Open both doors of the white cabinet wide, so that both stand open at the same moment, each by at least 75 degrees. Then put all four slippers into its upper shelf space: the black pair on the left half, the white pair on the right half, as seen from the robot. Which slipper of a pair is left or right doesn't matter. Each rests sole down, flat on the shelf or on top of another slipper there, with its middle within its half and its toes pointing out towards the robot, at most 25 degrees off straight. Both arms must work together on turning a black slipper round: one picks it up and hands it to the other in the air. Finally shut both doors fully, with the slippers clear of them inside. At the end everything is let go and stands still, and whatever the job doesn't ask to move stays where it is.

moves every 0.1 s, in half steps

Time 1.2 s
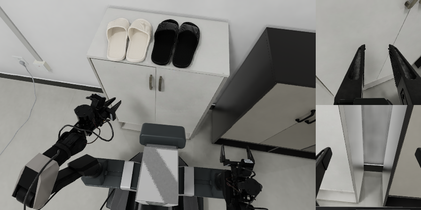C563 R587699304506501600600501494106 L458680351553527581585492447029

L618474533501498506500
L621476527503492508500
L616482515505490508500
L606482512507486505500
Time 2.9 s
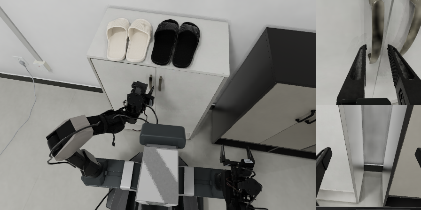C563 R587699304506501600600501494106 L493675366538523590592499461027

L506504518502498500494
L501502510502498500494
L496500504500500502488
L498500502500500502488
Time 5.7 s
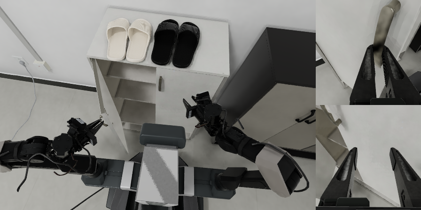C563 R531674350461531587592510538040 L441675321559526577579500439011

R365496522507514489488 L395498498509504491500
R377500517507516489488 L394496508511502489500
R387504512507516491492 L393496514513502489500
R410506508507512491500 L400496521513506485504
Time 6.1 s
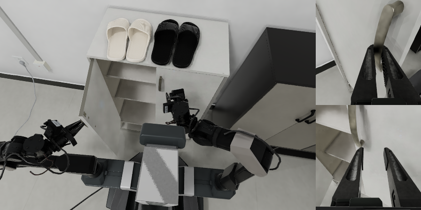C563 R512671354475527593597503525027 L423675322565517574575501434009

R428508505505508493500 L406496527512510483500
R460510502502504496500 L424494525511514485500
R480506500 L438494526507514485500
R494504501 L456496520505510488504
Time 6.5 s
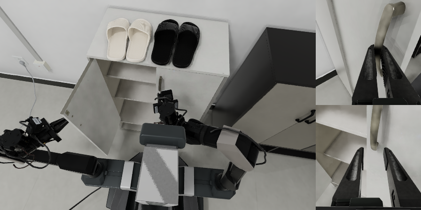C563 R505673355479527594598500522027 L409675325572507569569501428008

L469496517503508492500
L485498511501504494500
L493498507
L498498504
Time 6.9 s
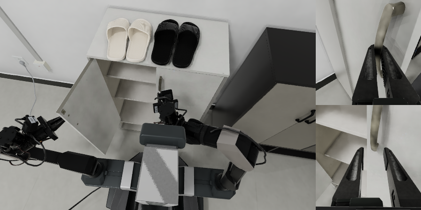C563 R504672355479526594598500522027 L407675326574504567567501426008

L498498504
L498498504
L498498504
L500498504
L500498504
L500498504
L500498504
L500498504
L500498504
L500498504
R497504516 L500498504500498500516
R497506532 L500498504500498500516
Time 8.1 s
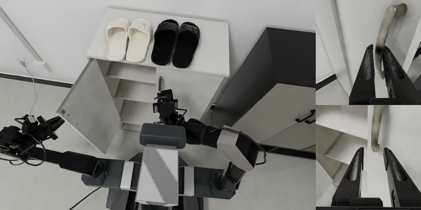C563 R504672356478526594597501522027 L406674327574504567567500426016

R496512547 L500498500500500500512
R497518555
R496518549
R496516541
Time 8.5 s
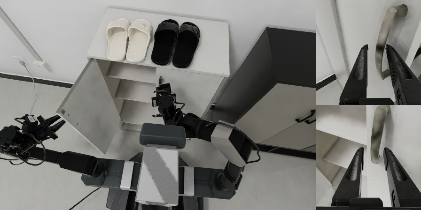C563 R503674363478526594597501522027 L406674327574504567567500426023

R498510524500502498494
R501506512500500500494
R503502506502500500488
R505502506502500498488
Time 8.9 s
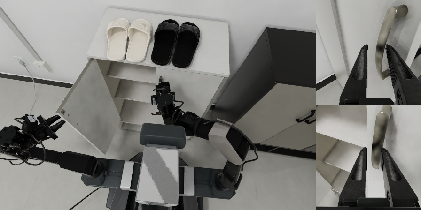C563 R502674365479525594598501522016 L406674327574503567567500426023

R504504504500500498490
R500504502498500500493
R498504502500500500493
R498502500500498500495
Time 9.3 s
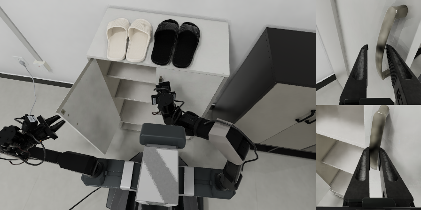C563 R503674366479525595598500521012 L406674327574503567567500426023

R500504500500498498495
R499504488496490498504 L480492484500502500500
R498504474494480497500 L463482467500506500500
R498500458492468497500 L458452454505496506500
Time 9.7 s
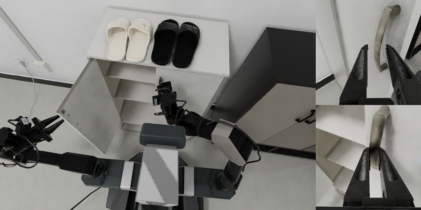C563 R503674364471527592595501530012 L402671323576503565565500424023

R501500446489462495500 L467430449511488515500
R502500440489460493500 L492426457518480522506
R504500439491460493500 L511434469520476526506
R506500439493460495500 L526444480518474526508
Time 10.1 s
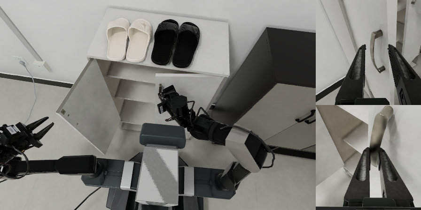C563 R503674354449534579584501554011 L400659315566505575573519434030

R510500437493458495500 L533448487517474529505
R512500435496458496500 L540454496517476529507
R516498434496458496500 L542458502517476529505
R520500430498458496500 L547464510515478531507
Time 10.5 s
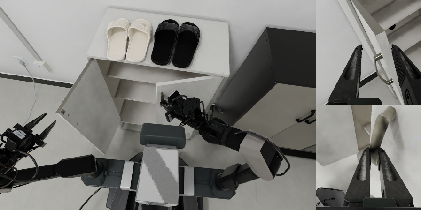C563 R505674342430538561566500575011 L406649314552505585577540451038

R523500428498458498500 L552472517511478533505
R533498421500460498500 L557478529509478535507
R540500414500460498500 L557482535509478535505
R554500411498470498500 L560488545509480537507
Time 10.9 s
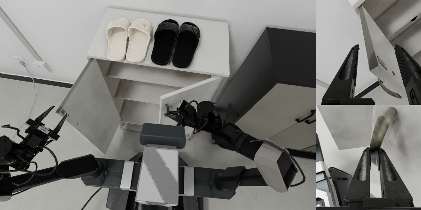C563 R511674329417539541544500590011 L416643320537508592571561466046

R562498412494482501500 L559492551507480537505
R571500415498504500500 L563498554505482538507
R577498421502520500500 L564500558505482538505
R584500426506530499500 L564504560505482538506
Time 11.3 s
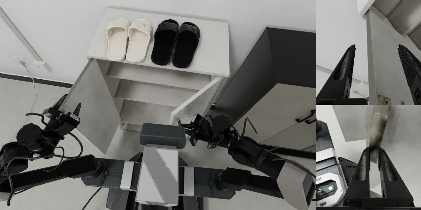C563 R523675315419540543548501588012 L427641330522509597558579479054

R588500432506534503500 L568504558505484536500
R593498439509526507500 L566508558505482536500
R597496445509516509500 L566508558505480536500
R602496454509510511500 L566512564503480536500
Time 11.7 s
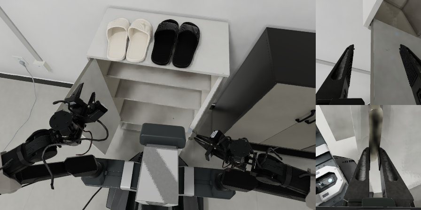C563 R540675304427536558562500579012 L438641341507508599540591490056

R607494464511508511500 L568514566503482536500
R610494474511512513500 L563514575503478538500
R613494484511518515500 L563516579503478536500
R614492494514526517500 L559518579503482534500
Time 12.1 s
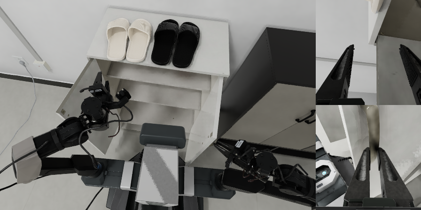C563 R559675299429528564567500574011 L450641355492503600517599498056

R615492504516532517500 L553518575501484532500
R616492513518530516500 L540514561502486524500
R616492521518528516500 L531512549502490518500
R605492527518508518504 L516508527501496508500
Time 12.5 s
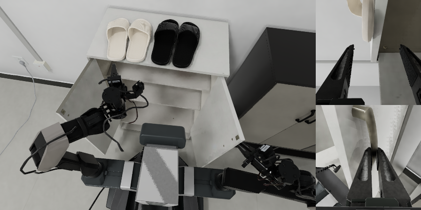C563 R580675302441516579580498560008 L458645366484501599500600499056

R591492524516490519500 L505502510
R572494523514480519504
R562494524512480519500
R546494520509482515500
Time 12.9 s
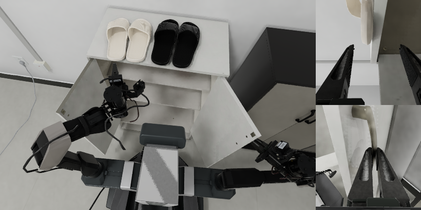C563 R592675307433505574574498567007 L458645366483501599500600499056

R536494517505486514500
R521496510503494508517
R512498505501498506517
R506498503500502504512
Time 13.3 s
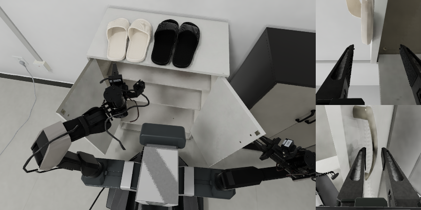C563 R595674308429501570570499571022 L458645366483501599500600499056

R506498503
R506500503
R506500503
R502500502
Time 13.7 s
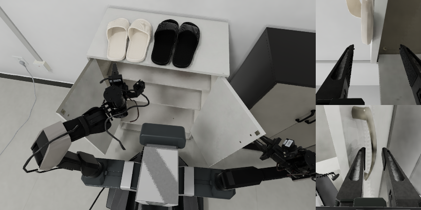C563 R595674308429500570570500571022 L458645366483501599500600499056

hold
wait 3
R515496487500498500500 L500498522
R528492473498494498500 L498496542
R533482471 L495498555
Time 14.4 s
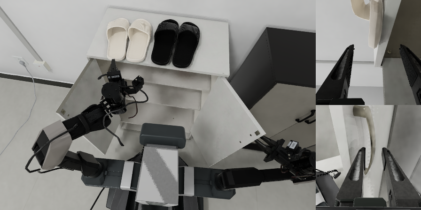C563 R599673305427500569569500573022 L457642371484499599502600501056

R530476475500500502500 L499508560
R515484487 L499508560
R506494495 L499506560
L499536538
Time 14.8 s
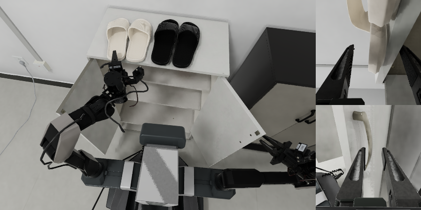C563 R602671303428499569569501572022 L457643381483499599501600501056

L499568516
L503558488
L503534470
L504518459494502505500
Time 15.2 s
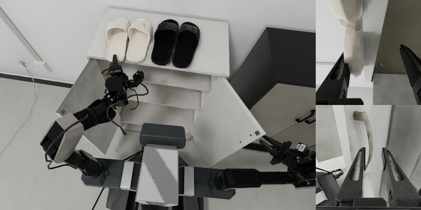C563 R602671303427499569569501573022 L456648379482498598503600503058

L508520457494502505500
L508478475496502504490
L508438495496502504490
L506448503498502502460
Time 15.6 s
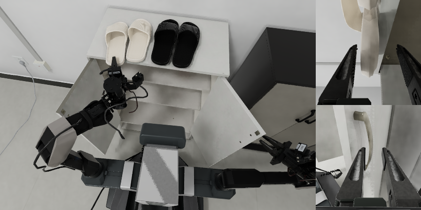C563 R602671303427500569569501573022 L456642375483499598502600501043

L504474502500500500460
L504506502496500502464
L506508501498502502483
L504500500500500500490
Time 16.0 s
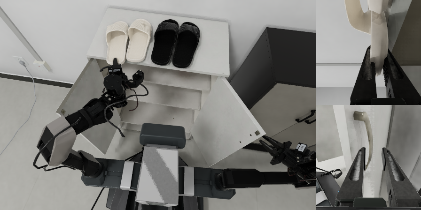C563 R602671303427500569569501573022 L457642376483501598500600499010

L502500500500500500491
L504500500500502500491
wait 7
R501500484507504493500 L500474496
R499498466513510487500 L497448494
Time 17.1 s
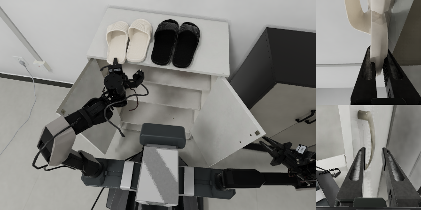C563 R602670301428499569569496572022 L457640375483502599499600498010

R494498456516518482500 L480422476506504495491
R484498453520522476500 L462414457509510491491
R470498459520524472506 L467430449509522493491
R463498467518526472506 L479444450509532493491
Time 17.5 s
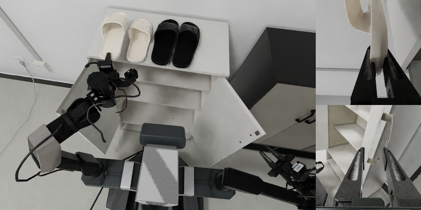C563 R598669292436499577574474562026 L455627368496498600502600502010

R452500478517524470507 L494472458504536500491
R447500487517524468500 L501488464502536504491
R442500499515520466506 L505498465502534502491
R439502510515518464505 L507502465500534502491
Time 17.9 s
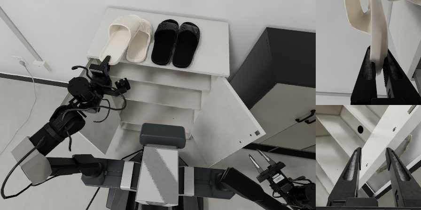C563 R587668289445501584573450548033 L458624361524496597502600504010

R436502526515512464507 L513506465500536502491
R437504538515512464505 L513508465500534502491
R434504548515504464507 L515510464502534500491
R437508556515500464505 L517512464502534500491
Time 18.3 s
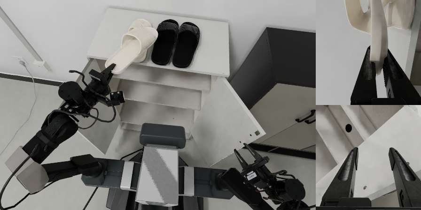C563 R574666295449501586559428536041 L463626354550497586501600503010

R437510562515494466507 L519514466502534498491
R438510566515492466505 L521518468500534498491
R436512568515490466506 L521522470500534500491
R438514572515492468500 L522522472500534500491
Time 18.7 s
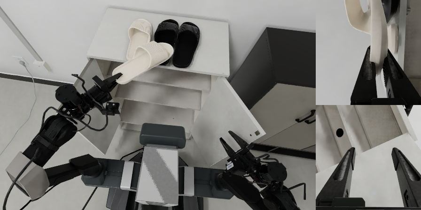C563 R563665306444499583539412526048 L469631346572497569502600502010

R436516572515490468500 L522526474502534498491
R430518569515486468500 L522530476502534500491
R432520570517486470500 L520540480500534502491
R436522572517488470500 L521548484498534502491
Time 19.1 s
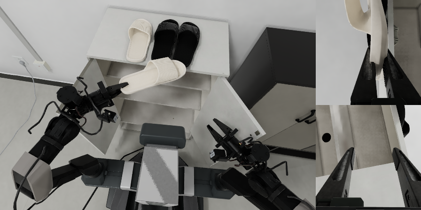C563 R551665319436497577519402512049 L474636340588495546503600504010

R448524569516490474500 L521560492496534504491
R454524563514488479500 L522570500495534507491
R469524551510492483500 L523584506495534507491
R478522542507494487500 L521592510497534508491
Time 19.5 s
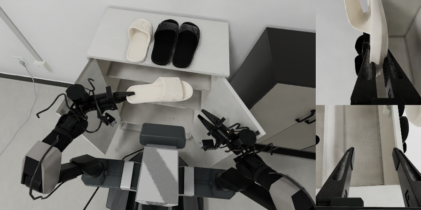C563 R543666329430497572505400500049 L479648337598499521501600502010

R488516523503498492500 L519594514495530509491
R497512510 L516590517495528507491
R498506500 L511574513496522504491
R500504498 L509560513494516503491
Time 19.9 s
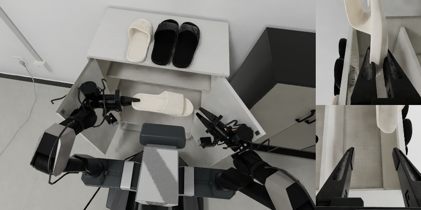C563 R542667331430498571503400499049 L483664339600503502497600501010

L503534510496506502491
L499514506
L498504502
hold
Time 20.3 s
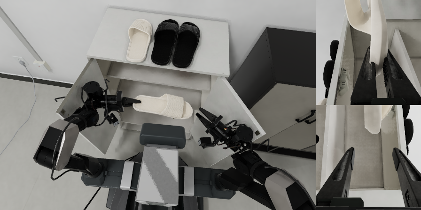C563 R542668331430498571502400500049 L483667339600504499496600499010

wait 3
R482500504500494500500
R467500507500488500500
R453502508500482500500
R447502509500482500500
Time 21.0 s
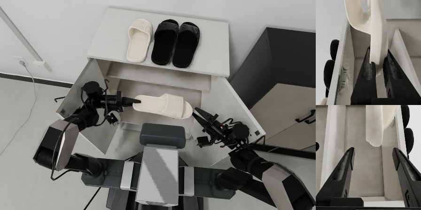C563 R536668331425498566503400499049 L483667339600504500496600499010

R453502508498486500500
R461502508498488500500
R478500504500492500460
R490500503500496500460
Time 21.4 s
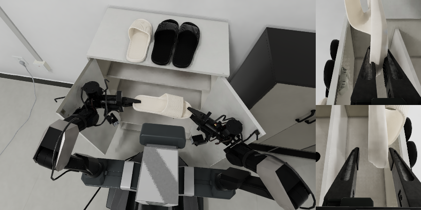C563 R530669332421499562502400501028 L483667339600504500496600499010

R498498500500498500463
R498496500500500500482
R498494500502500502493 L500498500500500500493
R498494500502498502493 L500500500500500500493
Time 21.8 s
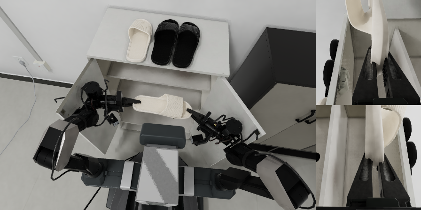C563 R530669333421498562502400500007 L483667339600504500496600499008

R498498500500498500493 L500500500500500500493
hold
hold
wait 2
L500500500500502500540
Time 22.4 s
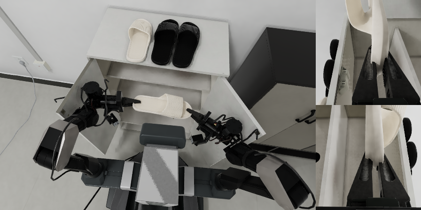C563 R530669333421499561502400501008 L483667339600504500496600500012

L500500500500502500540
R502498502500502500492 L500500502500500500531
R502496502500502502492 L500500500500500500511
R502498500502502502492
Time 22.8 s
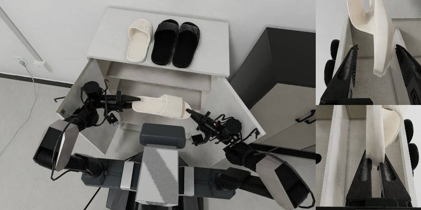C563 R530669333420499561502400501009 L483667339600504500496600500047

hold
hold
hold
L478500506500490500500
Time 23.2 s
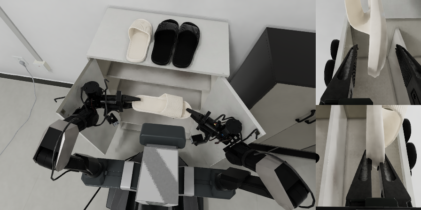C563 R530669333421498561503400500009 L482667340600504501496600500047

L457498510500482500500
L446496507502470500500
L448496503502464500500
R508500517498510498492 L464494497502462500500
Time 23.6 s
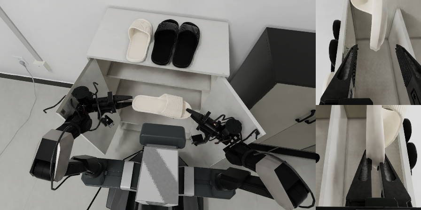C563 R530669333422499562502400500009 L474666342598503521496600501047

R517504535498520498492 L476492496502460500500
R524508546498528498492 L486490497502462498500
R527510550500536498492 L492488499502464498500
R522516548500540496492 L497486506502466498500
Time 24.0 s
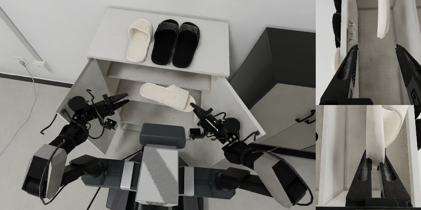C563 R536670342438499578501400500009 L470663344587502549497600502047

R516518539500538496492 L499484510500466498500
R511522531498536498492 L501480516500466498505
R509524527498536498492 L506476520500468498505
R506524524498534498492 L510470523502468498505
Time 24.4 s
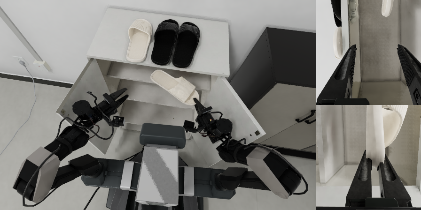C563 R540673348463499593501400500009 L469660349571501571498600501052

R504526522498534498492 L512472525500468500500
R504526520498536498492 L516472525500468500500
R502528520498536498492 L519476528498468500500
R500530518498536498492 L523476528498468500500
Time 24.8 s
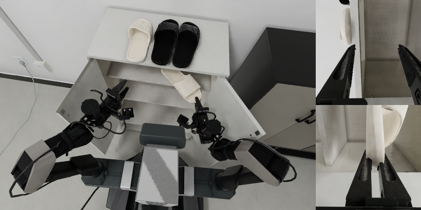C563 R544677352490500600501400500009 L469654355549500587499600500053

R498528520498536498492 L520476526500466500500
R496528520498536498492 L522478524500468500500
R498528520498536498492 L524478522500468500500
R498532524496536498492 L524478522500466500500
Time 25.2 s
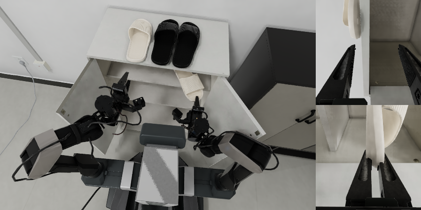C563 R546681355518501598501400501009 L471649360524500597500600500053

R498534526496538498492 L526480520500466500500
R499538536498538498492 L526482518500466500500
R498544544496538498492 L526482516500466500500
R500552564494532497492 L523484512500470500500
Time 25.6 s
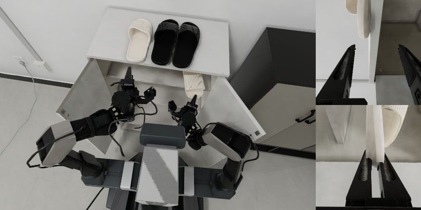C563 R546687361543502590501400502009 L473645364499500600500600500053

R503556582495526494492 L521486510500472500500
R507550582498516496492 L517490508500478498500
R507544574498508496492 L515494507500484498500
R505538552 L508496503500492500500
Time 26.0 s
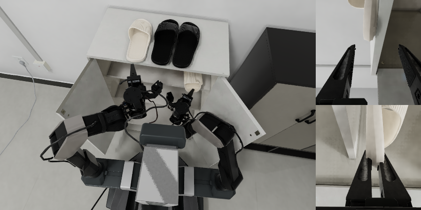C563 R547695374551503586499400503009 L475644365484500599501600500053

R505530536 L506498501
R504524522
R503516516
R503508510500500502538
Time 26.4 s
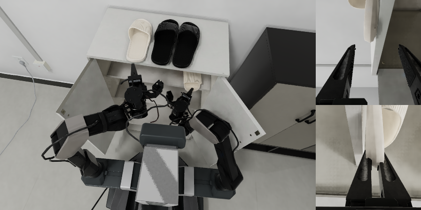C563 R547699378551503586499400504013 L476643366484500599501600500053

R503502506500500502538
R504500504500500500528
R504500504500500500509
R504502504
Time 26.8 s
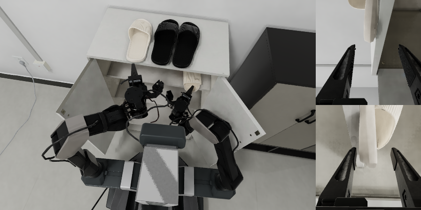C563 R547699378551503586500400503045 L476643365484500599501600500053

R504502504
R504502502
hold
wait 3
R496502476 L502502520
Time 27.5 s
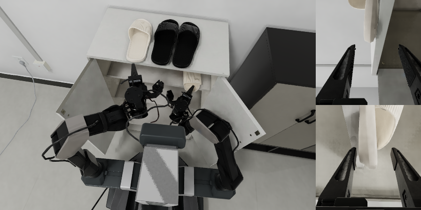C563 R547699378551503586500400503045 L476643366484500599501600500053

R492504453 L506502542
R487502445 L505504558
R483498447 L503504560
R489498467 L501504560
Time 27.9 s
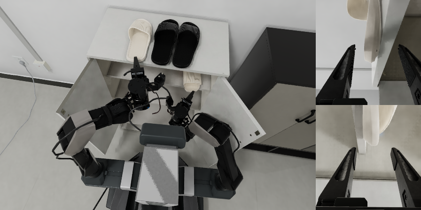C563 R546699370551503586501400503045 L478643375484500599501600500053

R493498485 L501502558
R498500496 L499532538
R498500496 L497564516
R498500496 L495554484
